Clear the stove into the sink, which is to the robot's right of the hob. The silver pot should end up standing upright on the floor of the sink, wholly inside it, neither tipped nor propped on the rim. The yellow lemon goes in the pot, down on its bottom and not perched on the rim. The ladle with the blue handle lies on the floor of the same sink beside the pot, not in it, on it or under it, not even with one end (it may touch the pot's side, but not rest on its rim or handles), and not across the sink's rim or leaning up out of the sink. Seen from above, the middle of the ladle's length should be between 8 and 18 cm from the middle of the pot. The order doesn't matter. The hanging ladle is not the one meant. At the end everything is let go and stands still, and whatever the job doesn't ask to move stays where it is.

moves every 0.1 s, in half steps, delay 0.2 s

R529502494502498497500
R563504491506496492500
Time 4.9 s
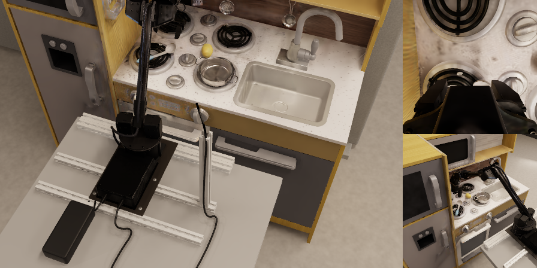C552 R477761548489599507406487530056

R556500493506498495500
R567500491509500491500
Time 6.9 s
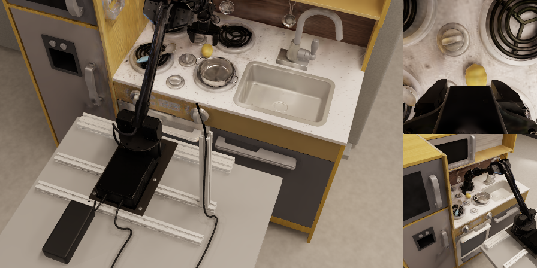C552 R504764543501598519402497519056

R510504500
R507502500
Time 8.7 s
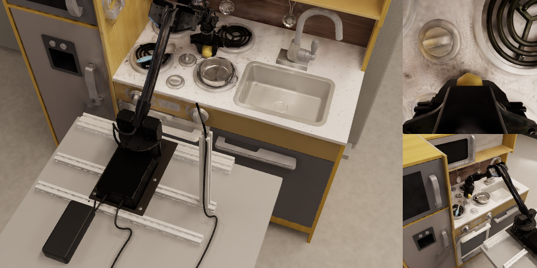C552 R507775543502598520402498520032

hold
R500488500
R498476499
R498448496
R497424493
R500436497
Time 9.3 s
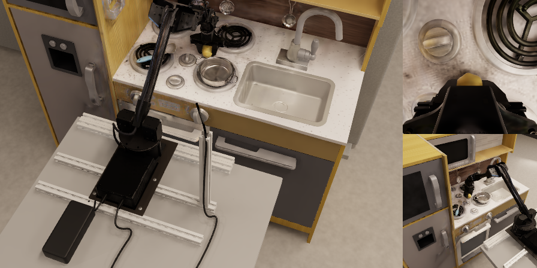C552 R507774543502598520402498520031

R500466500
R498492496
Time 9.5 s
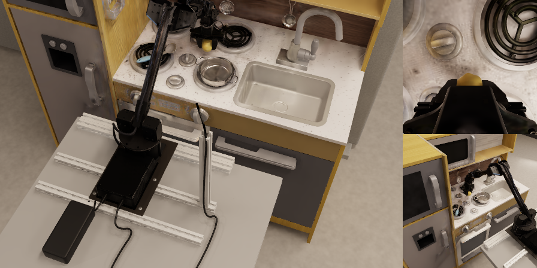C552 R507767544502598521402498519031

R497500493
R497500493
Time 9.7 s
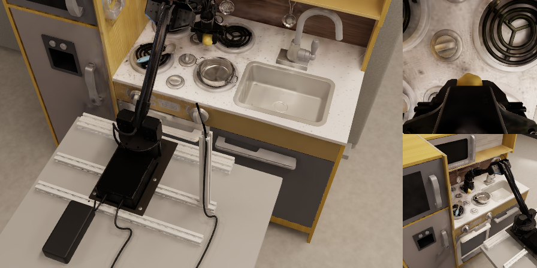C552 R507764544503597522402498519031

R497500493
R498500496
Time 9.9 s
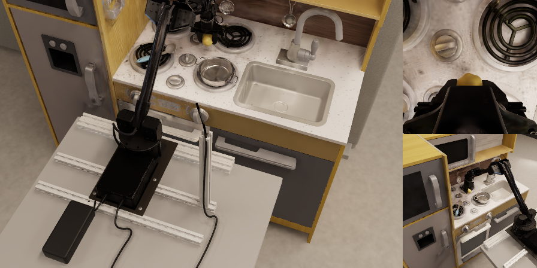C552 R507764544503597522402498519031

hold
hold
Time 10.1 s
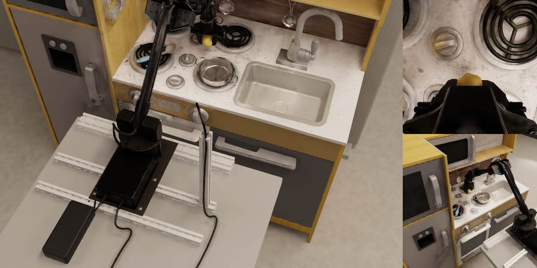C552 R507765544502598521402498519031

hold
R506486477497486500490
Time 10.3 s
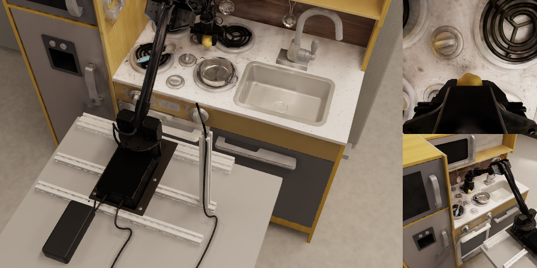C552 R507765543502598521402498519031

R512474455494472501490
R518468447492468501490
R523464450493470500490
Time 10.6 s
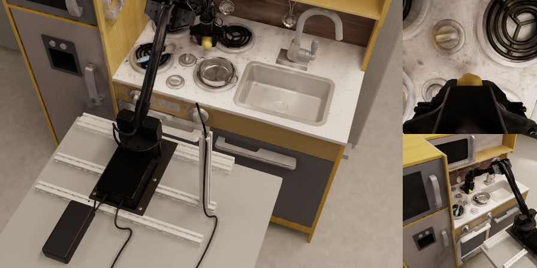C552 R507764540501598518401499510031

R518470454493470500490
R515474454493468500490
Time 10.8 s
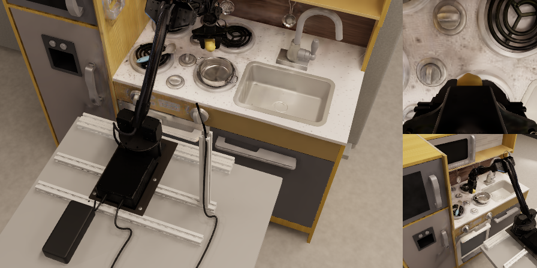C552 R509762535500599514400500497031

R517478456493466500490
R518480454494468498490
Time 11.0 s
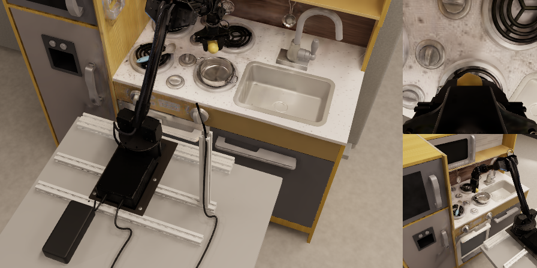C552 R510759530498599511401500485031

R514486470497482498490
R511492474497488498490
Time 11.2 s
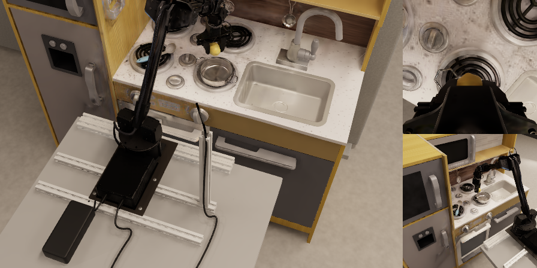C552 R511758526497600508404499472031

R509496474497482498490
R509498474496484499490
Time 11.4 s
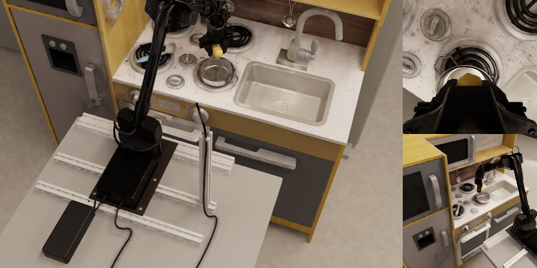C552 R512757523497600506406499467031

R510498483498490499490
R508504489500494500490
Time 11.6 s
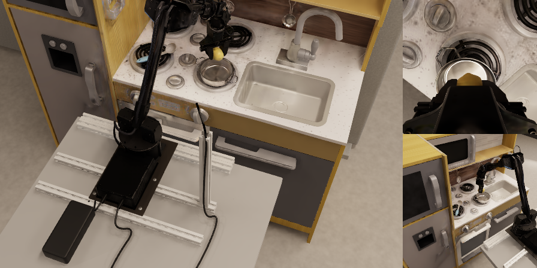C552 R512757520497600504408499460031

R506510492500494500490
R503512495500494497490
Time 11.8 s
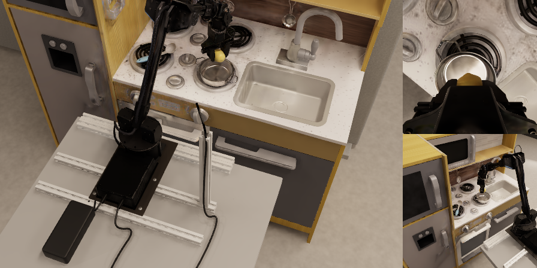C552 R513757518497600503410498457031

R503514495500494497490
R502516497500494500490
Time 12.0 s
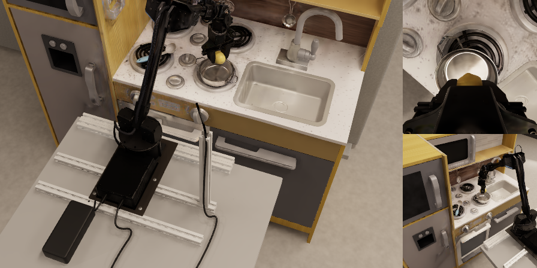C552 R513758517497600502410498456031

R502514497
R503510500
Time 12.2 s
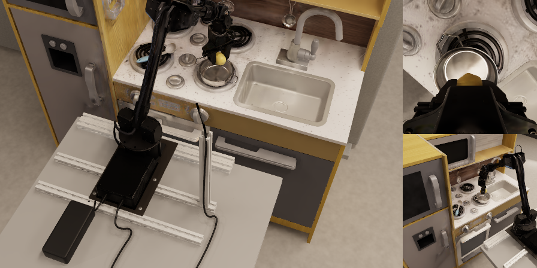C552 R513758517497600502411499454031

R503508500
R502506501
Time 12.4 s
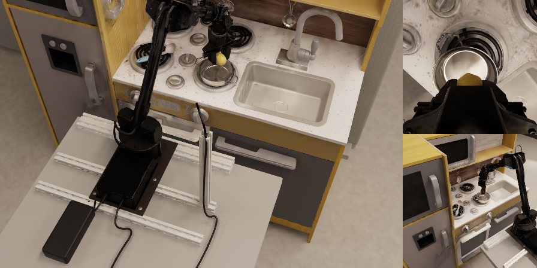C552 R514758517498600503412499453031

R499506502
R502506501
R502504501
R500504500
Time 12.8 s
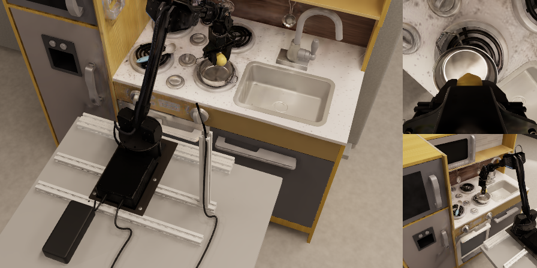C552 R514758517498600503412499453031

hold
hold
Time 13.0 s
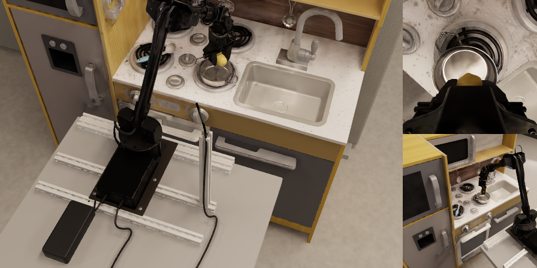C552 R514759517498600503412499453031

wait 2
R498518499498498499490
R498530496
R495532494
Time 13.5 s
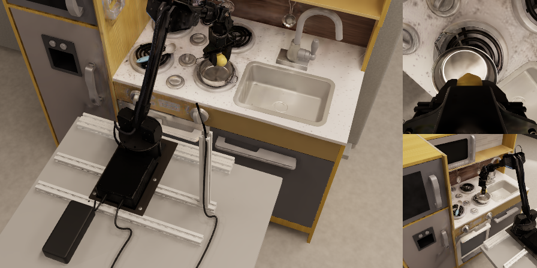C552 R514759517498600503412500453031

R495526497
R500522500
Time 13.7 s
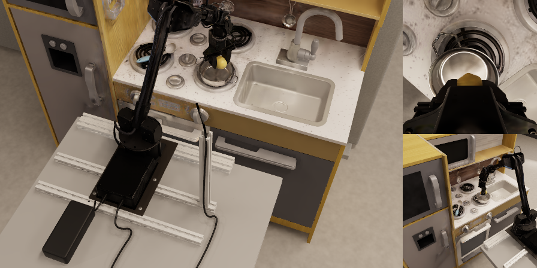C552 R514762516498600503412500453031

R498520499
R497518500
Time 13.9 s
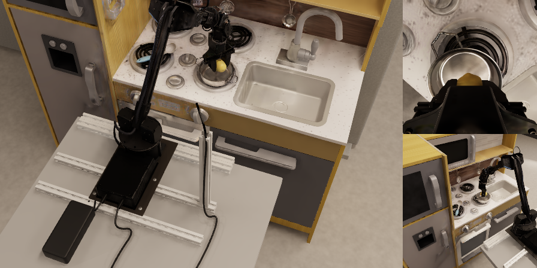C552 R514765516498600503412499453031

R500510500
R498510499
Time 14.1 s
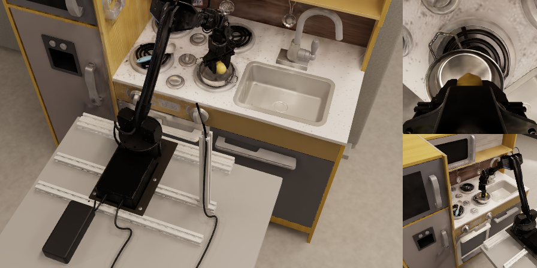C552 R514767516498600503412499453031

R499512502
R500514500
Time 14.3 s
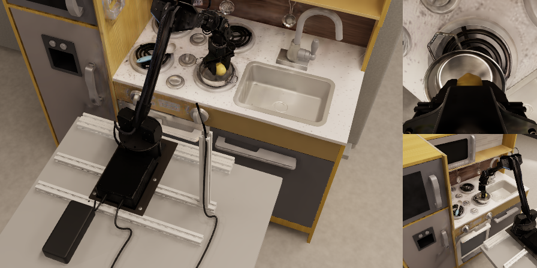C552 R514768516498600503412499453031

R500508500
hold
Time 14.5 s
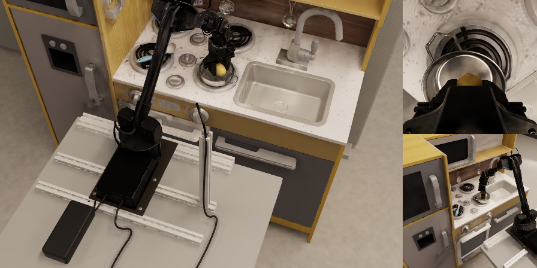C552 R514769516498600503412499453031

hold
hold
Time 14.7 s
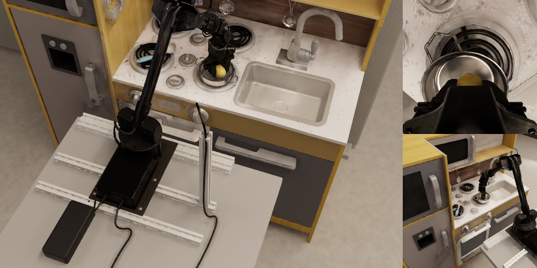C552 R514770516498600502412499453031

R499498502501498498514
R499498502501498498510
R499500502500498500508
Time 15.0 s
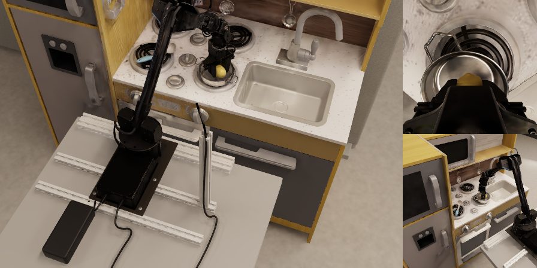C552 R514770516498600502412499453032

hold
hold
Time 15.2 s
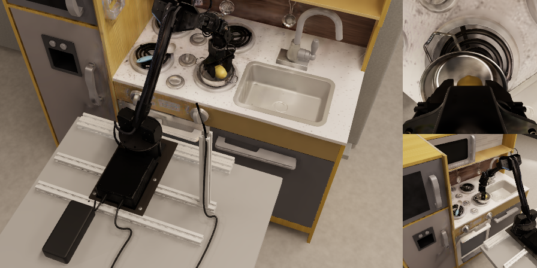C552 R514770516498600503412500452040

hold
R500478500
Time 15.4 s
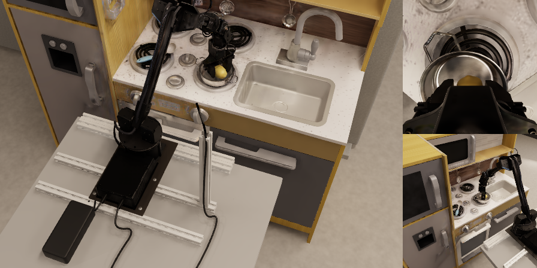C552 R514770516498600503412500452040

R500456500
R486456495500500500493
R477452494502500497493
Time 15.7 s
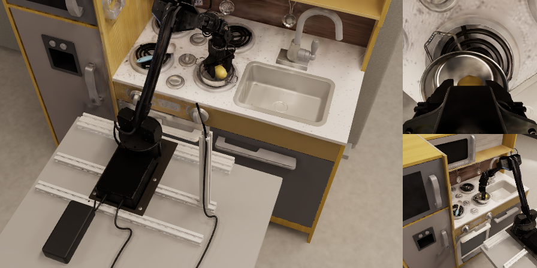C552 R514769516498600502412499452040

R462464488501500498484
R463476486501500498487
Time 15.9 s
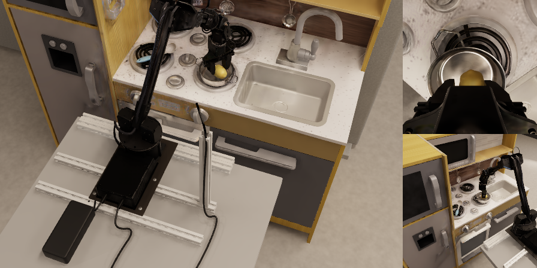C552 R513765515498600502412499452036

R461482492501498498492
R468484497
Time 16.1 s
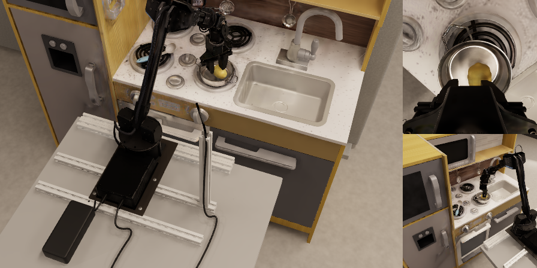C552 R511763512498600501412499453026

R474486499
R480488501
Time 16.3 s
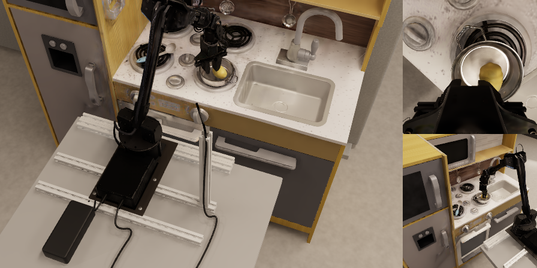C552 R508762511498600500412498453022

R484494501
R486502502
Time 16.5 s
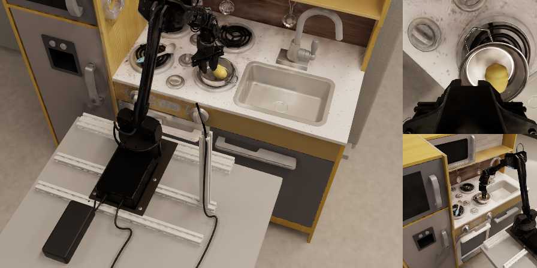C552 R506761510498600501412498453022

R486506500
R484506498
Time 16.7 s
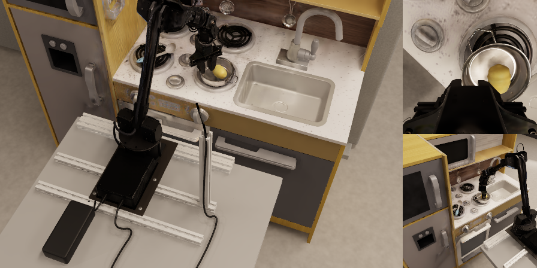C552 R505761510498600501412499453022

R487504501
R490500503
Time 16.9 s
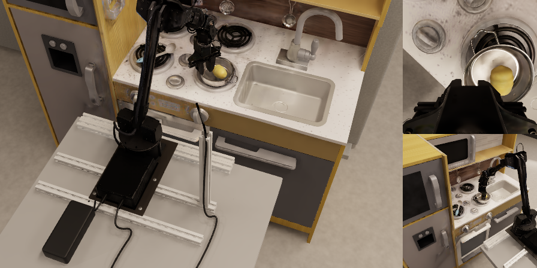C552 R504762510498600501412499453022

R495498504
R496498502
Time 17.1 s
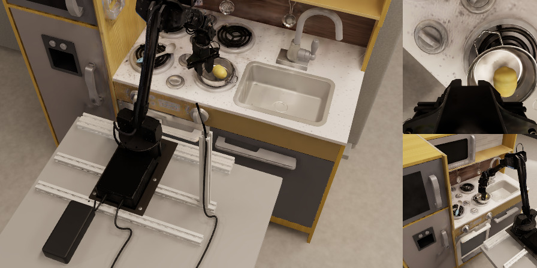C552 R503762510498600501412499453022

R496498502
R496498502
R496498502
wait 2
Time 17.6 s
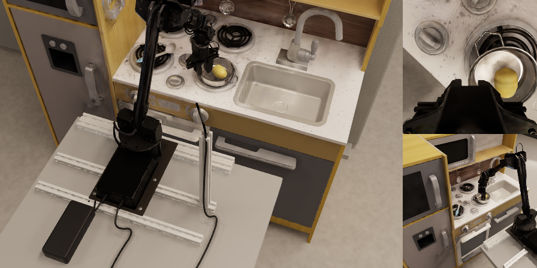C552 R502762510498600501412499453022

hold
hold
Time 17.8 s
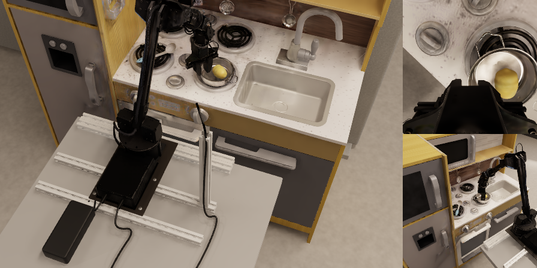C552 R502762510498600501412499452022

R501516498502500501500
R502534497500502503500
R502538494
R500538493
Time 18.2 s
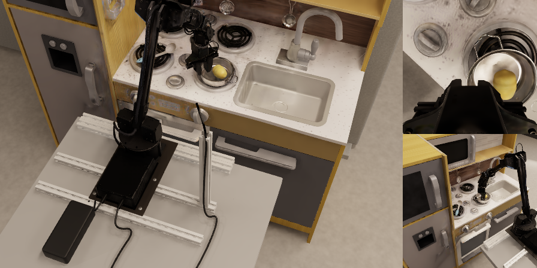C552 R503763511499600504412501452022

R500532493
R500526493
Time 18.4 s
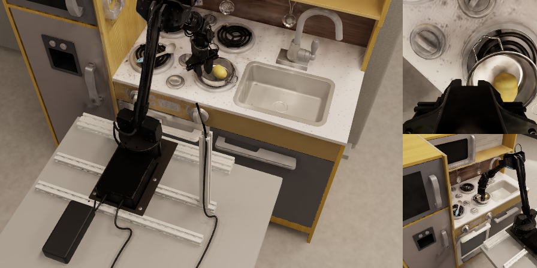C552 R503765511500600504412501452022

R502518494499502502478
R502512494499502502478
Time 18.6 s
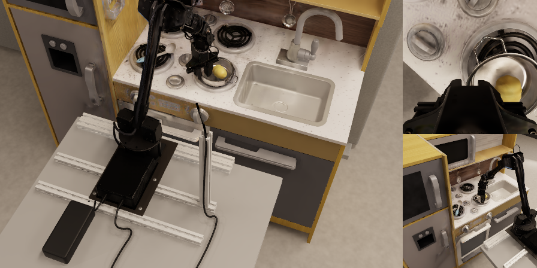C552 R503768511499600504412501452022

R502508494496500502491
R499508494496500502493
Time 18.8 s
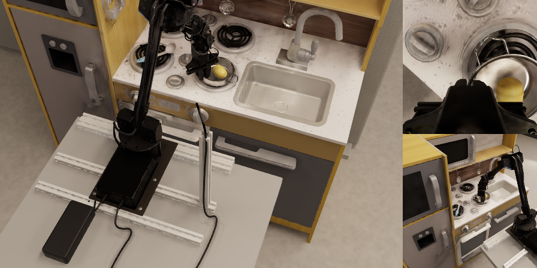C552 R503768511500600504412502453009

R499508494498500503493
R501506496499500502493
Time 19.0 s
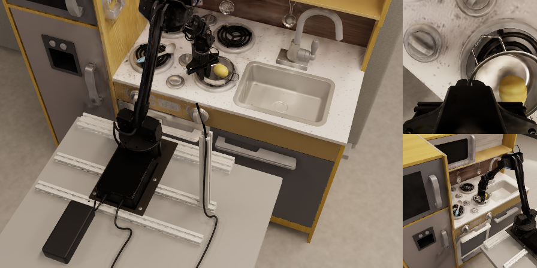C552 R503768511500600504412502453008

R501494496
R498482496
